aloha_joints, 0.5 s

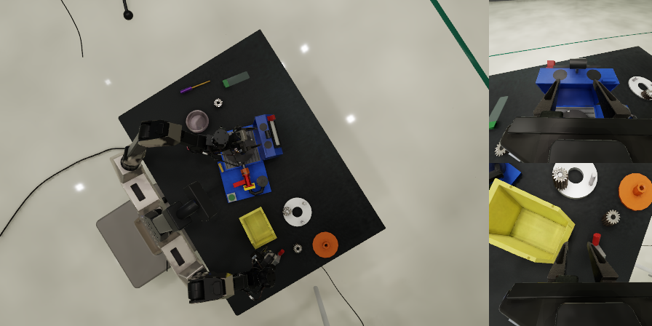R joints -30 65 -28 -13 35 -29, 303 -367 99, 63 18 -76, 33 -94 5, 38. L joints -38 96 -75 -33 19 10, 515 97 236, 91 -29 -29, -30 -95 0, 67. Camera 382 -31 1459, 3 5 -100, 85 -52 0
[-0.658, 1.669, -1.301, -0.569, 0.326, 0.170, 0.66, -0.524, 1.130, -0.493, -0.222, 0.609, -0.500, 0.38]

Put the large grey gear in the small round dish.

[-0.647, 1.571, -0.961, -0.726, 0.273, 0.180, 0.67, 0.078, 0.956, -0.304, -0.516, 0.010, -0.212, 0.38]
